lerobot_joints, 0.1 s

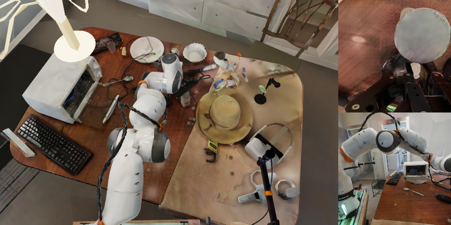R joints -8 62 -10 -62 1 130 -47, 767 -221 48, 6 -17 -98, -56 81 -17, 19. Camera 39 -172 1251, 45 1 -89, -1 -100 -1
{"j1.pos": -8.1, "j2.pos": 61.5, "j3.pos": -9.7, "j4.pos": -62.3, "j5.pos": 0.8, "j6.pos": 130.3, "j7.pos": -47.3, "grip.pos": 21}

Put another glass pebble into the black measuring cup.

{"j1.pos": -8.2, "j2.pos": 64.1, "j3.pos": -9.8, "j4.pos": -59.6, "j5.pos": 0.4, "j6.pos": 132.1, "j7.pos": -47.1, "grip.pos": 0}
